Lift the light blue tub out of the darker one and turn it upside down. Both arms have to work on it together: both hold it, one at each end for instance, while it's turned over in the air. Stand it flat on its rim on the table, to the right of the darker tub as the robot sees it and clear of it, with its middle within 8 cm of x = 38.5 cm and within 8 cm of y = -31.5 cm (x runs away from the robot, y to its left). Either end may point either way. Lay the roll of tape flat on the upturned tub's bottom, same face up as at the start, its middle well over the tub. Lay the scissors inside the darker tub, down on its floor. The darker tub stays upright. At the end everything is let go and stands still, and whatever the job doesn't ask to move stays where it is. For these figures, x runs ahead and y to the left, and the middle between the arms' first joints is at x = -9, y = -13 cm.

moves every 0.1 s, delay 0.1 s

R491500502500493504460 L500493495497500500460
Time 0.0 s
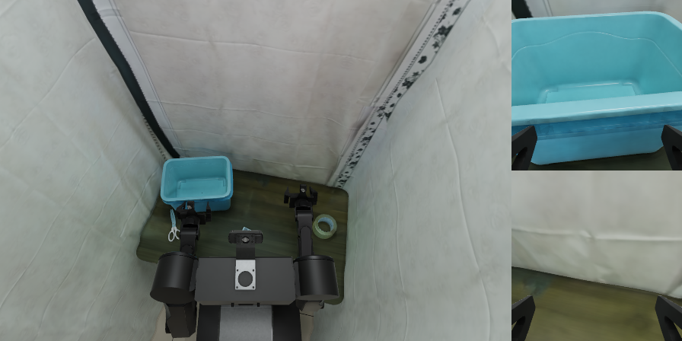C559 R554786399501534594600497500099e565799282 L437786379500535594600502499099e426796261

R482501504500487507460 L500487491495499499460
R484501505499486507460 L500471494497499499460
R484503506498485508460 L500463498497498499479
R483502508498486508473 L500460505499498499495
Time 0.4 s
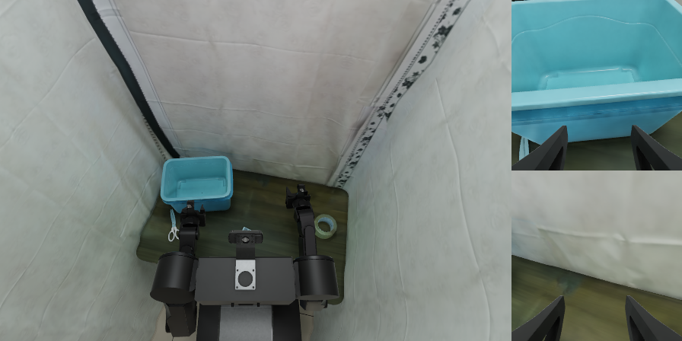C559 R544785399478532592598510520042e569798283 L438785375499546589600502500047e426796263

R484504508498487508488 L500462506499499500500
R481505509497487509500 L500473506497498500500
R481506509496487509500 L499479507497498499500
R478505508495486510500 L498487507496498499500
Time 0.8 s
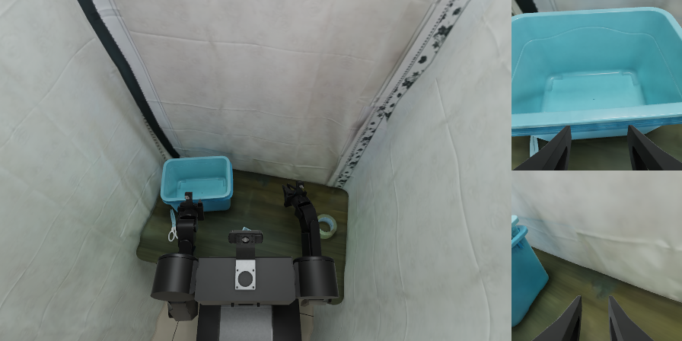C559 R536784400455528585589524539022e573797288 L437775377497553585600502502044e426798275

R478506508494486510500 L497491507496499499500
R477507509494487510500 L494494508495499499500
R476507509494488510500 L489496509494498499500
R474507509493488511500 L481496511494498500500
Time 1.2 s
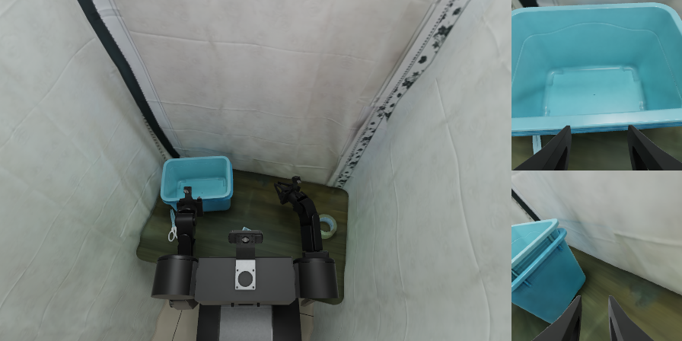C559 R526783402435522572574540554022e574796295 L436773379497560580600501503044e425799284

R472507509492488511500 L478500512493498500500
R471507510490489511500 L474501513494497500500
R468506508489489512500 L476501513494498499500e470489517
R469505508488490512500 L474502513494498500500e465486515
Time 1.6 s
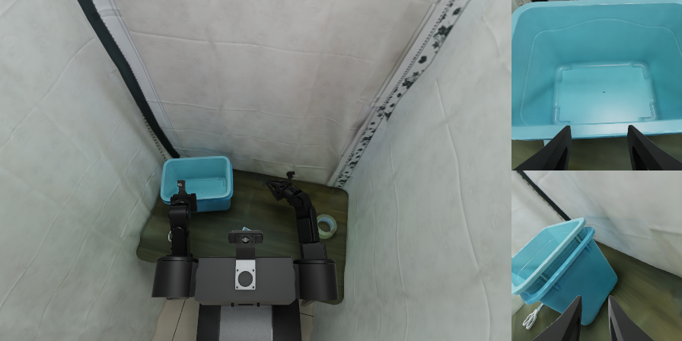C559 R516783404420516558556557561022e573795304 L429772382497567574600499505044e418796291

R472505508487491511500 L474501514495499502500
R474505508486492511500 L478503513495499500500
R474504507485493510500 L478503513495499501500e459478510
R475505506484493510500 L478503513495499501500e463478509
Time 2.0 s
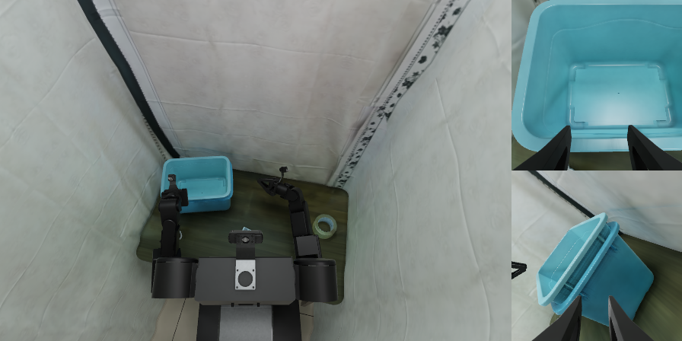C559 R506783406411511545537575555022e567794311 L420772386496571570600499507044e405790295

R475503505485493510500 L478503513495500501500
R477503506484494509500 L478503513496499500500
R477503505483494509500 L477503512496498500500e473479507
R477501505484495508500 L474501512496498500500e467474506
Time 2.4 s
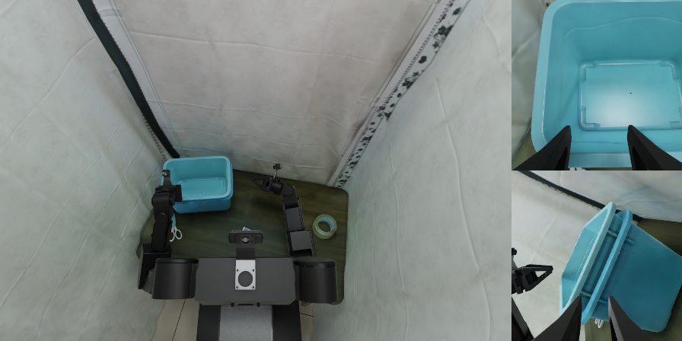C559 R498783408407506536521589540022e561794316 L413773390496575566600499507044e394784298

R478501505484495508500 L472500512496499503500
R486501503490497505500 L486502509
R489502504491498504500 L489504508498499500500e480481503
R490503503488497504500e500496509 L486502508498500500500e474475502
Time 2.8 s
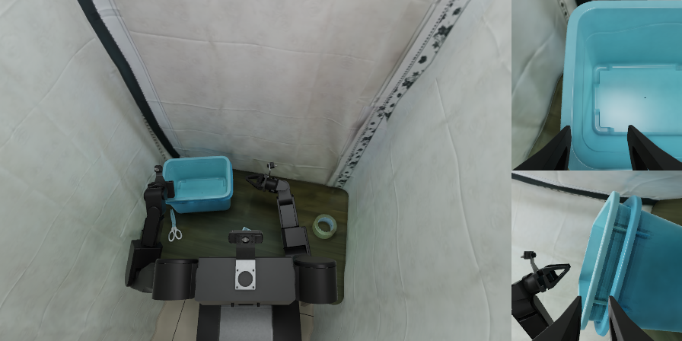C559 R491783409405503530511596524022e555794319 L406773393495577564600499508044e386777299

R487500504489497505500e499495511 L480501507496500503500
R491501502495497501500 L489501506
R494503502494498501500 L494503505e486483503
R494504501493498502500 L493503504e481478502
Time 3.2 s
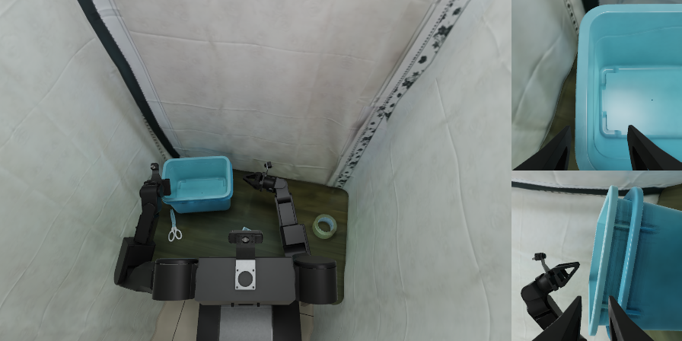C559 R489783410404501527505599513022e555793321 L402773395496578562600499508044e379770300

R492501502494498502500 L487501504497499503500
R491500502493498502500 L490501505
R491499502493498503500e502496508 L493502506e489483504
R492500502494498503500e504496507 L491503504e485479502
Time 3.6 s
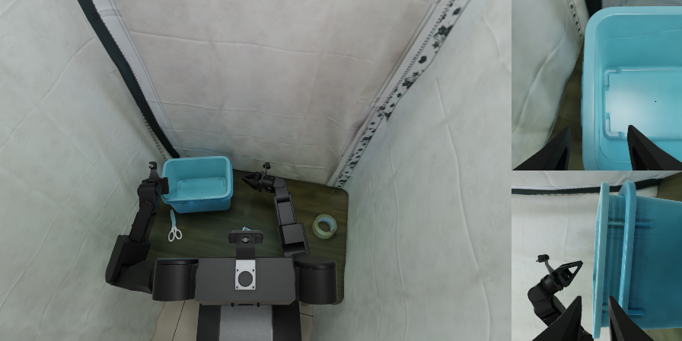C559 R487783410403499526500600505022e554792322 L399773396496579561600499508044e374764300

R494504500497498499500 L490500502498499503500
R501505502 L495501502
R501505501 L499502502
R501505501 L498502502
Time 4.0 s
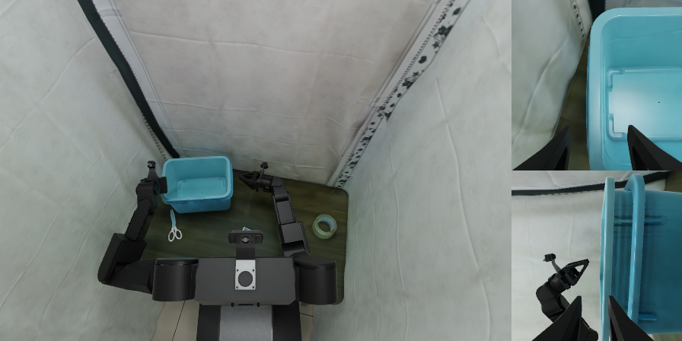C559 R484782410403498525498600502022e554792323 L397773397494579561600501508044e371760300

R501505501 L499502502
R501503501 L499502502
hold
hold
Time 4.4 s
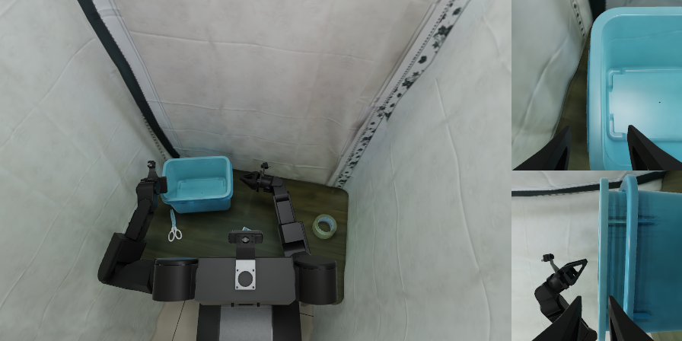C559 R485783410403499524499600501022e554792324 L397773397494579560600501509044e371760301

hold
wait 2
R491503501 L498511509
R483505502500501500500 L497519516
R480505502 L496524517
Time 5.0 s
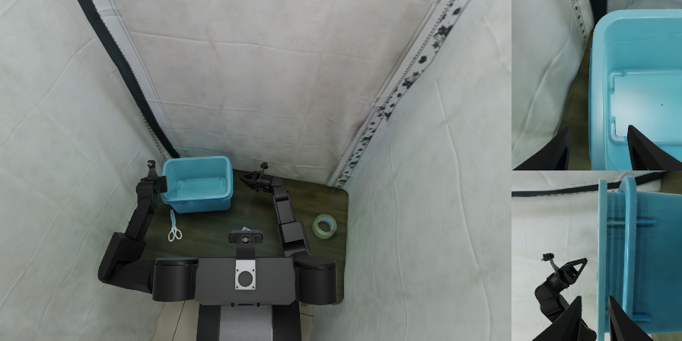C559 R484784411403500525500600501022e554792324 L396775399493579561600502509044e371760301

R478502500499500501500 L500522515e504502509
R485500500 L502514509e500498506
R487499501e501497506 L502511506
R487499503e503496508 L501509506
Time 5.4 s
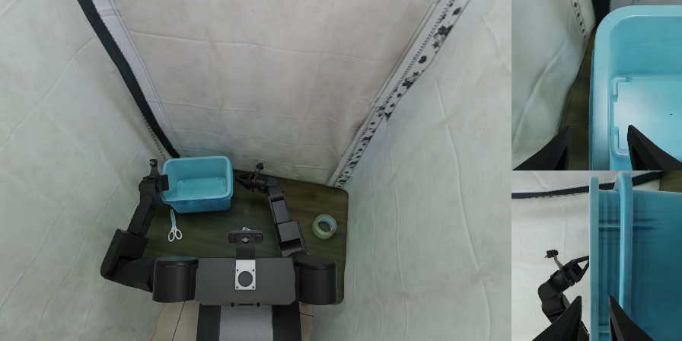C559 R478785412404500526500600500022e551791325 L395782404493580560600501509044e372760304

R487499501 L500510506
R493500503 L502509505
R492501501 L504508505
R491500501 L506508506
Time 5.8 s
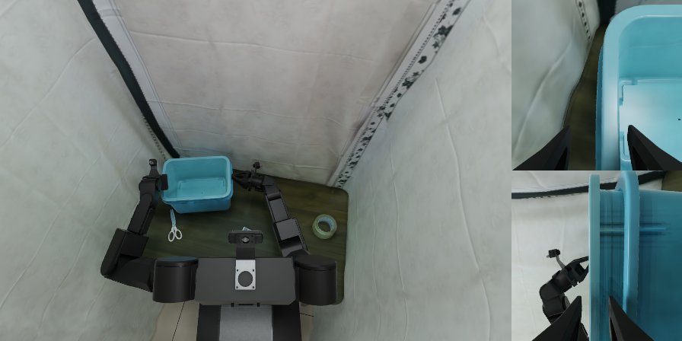C559 R475786412403500526500600500022e551790328 L393784406492580560599502510044e373760305

R489498501e501496507 L506509506
R487497501e501495508 L505509506
R491498499 L505507503
L505504502
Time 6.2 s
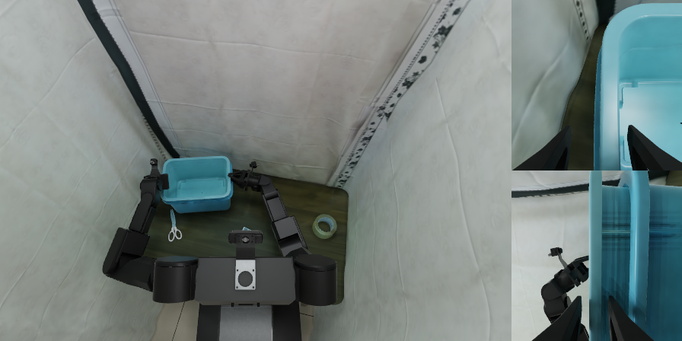C559 R471785413403500525500600500022e551789330 L393786408493580560599502510044e373761306

L506502501
L506502501
L506502501
L506502501
L505502501
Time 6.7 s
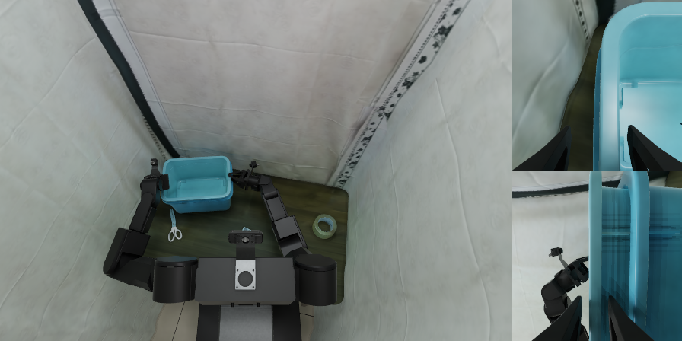C559 R471785413403500525500600500022e551789330 L394787408493580560600501510044e374761306

L502501500
hold
hold
hold
R500500500500500500478 L502500500500500499460
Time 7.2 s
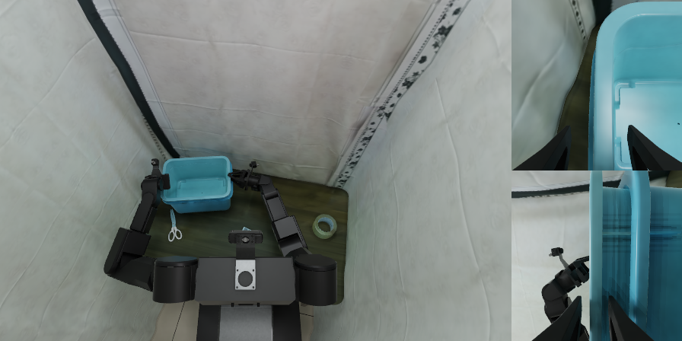C559 R471785413403500525500600500022e551789330 L395787408494580560600501509044e374762307

R500500500500500500478 L503500500500500499460
R500501500500500500491 L503500500500500500470
R501499500500501501492 L499500500500499500483
R500495501500501501492 L499495501500499500483
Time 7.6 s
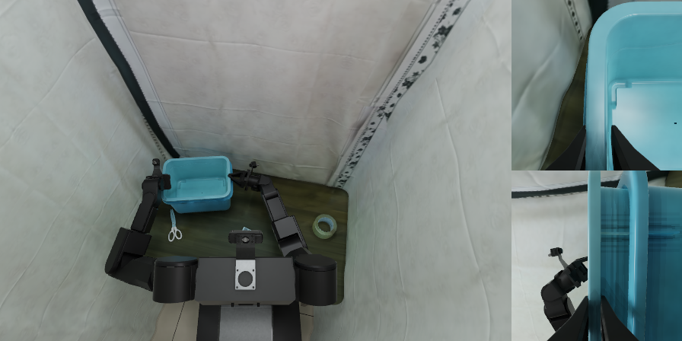C559 R471785413403500526500600500009e551789330 L396787409495580560600500509018e375762307

R500490502 L499492502500499500483
R499478504e507494509 L498478504
R499468506e508491513 L499466507
R500447505505499499492 L498449506503500501490
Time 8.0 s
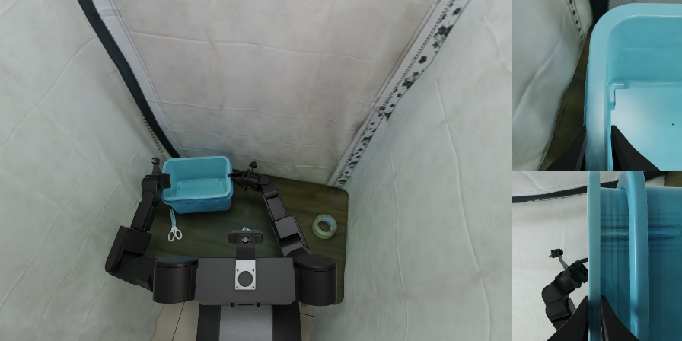C559 R471784414404500526499600496009e552788331 L396785409495582558600500510018e374761309

R500431502507499500492 L498436502505501501490
R499424494509499501492 L497426496508501503490e479464505
R498423488510499502492 L497426491509501503490e476459500
R500427484512500503492 L498427486511502504490
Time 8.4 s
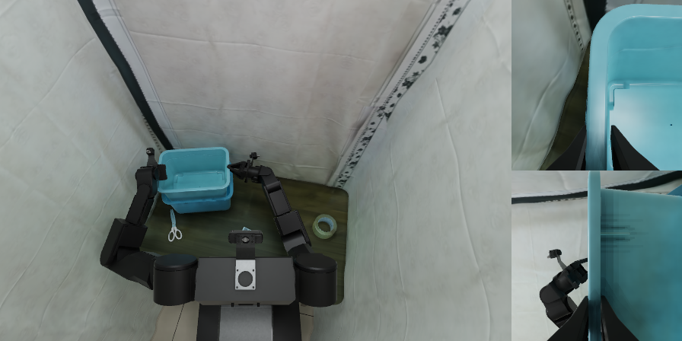C559 R471764414404501526501600498009e554784336 L396766409495580559599498511018e371754313

R501429482514500502492 L500431484512502504490
R501451487511499502492 L501455488509501503490
R500469493508499502492 L501474495506501502490e491483496
R500487496503499501492 L500491497e493488496
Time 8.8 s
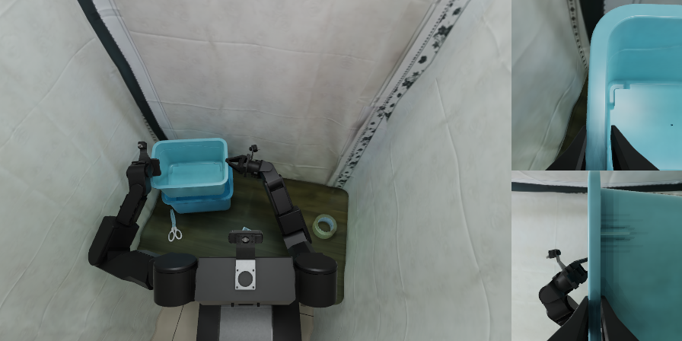C559 R471747410404497527500600508009e554782339 L396747405494574567599498510018e366746312

R499490496 L498492496
R499489496503500501492 L498491496502501503490
R499489496503499501492 L498491497502501503490
R500491497 L498493497
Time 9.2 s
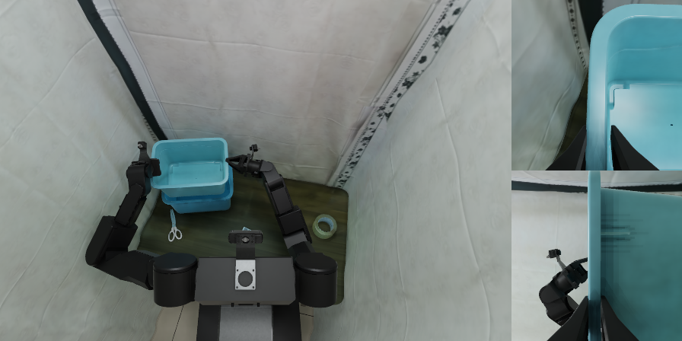C559 R471746410404497526500600509009e555782339 L396746405494573568600499510018e366744311

R500494499 L498496499
R500495500 L498498499
R500495500
R500496500
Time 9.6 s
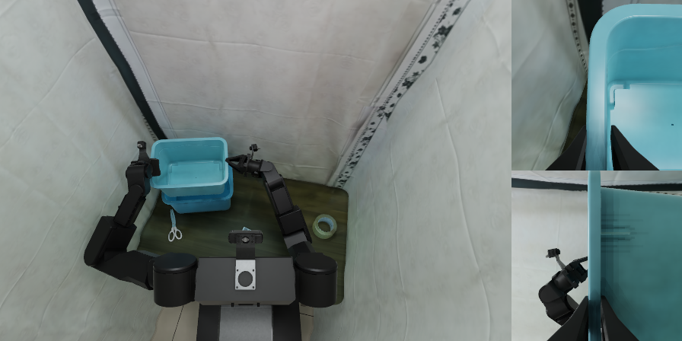C559 R471745409403497526499600510009e555782339 L396745404494572569600500509018e365743311

R500497500
R500497500
R500497500
R500498500
R500498500
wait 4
R507492488506502501492 L507494494505502500490
R514486477511504501492 L514487488511503500490
R517487471512504501492 L517488483511504500490
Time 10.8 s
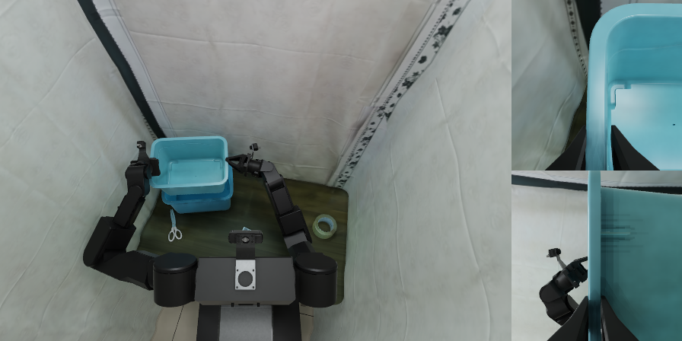C559 R472741407404494527499599516009e555783338 L397742404494568573600500508018e364743309

R518495472513505500492 L520495484512506500490e494498480
R518497472516505500492 L519496486515506500490e495501477
R516500472516505500492 L517498486516505501490
R514504475516505499492 L518502489516505500490
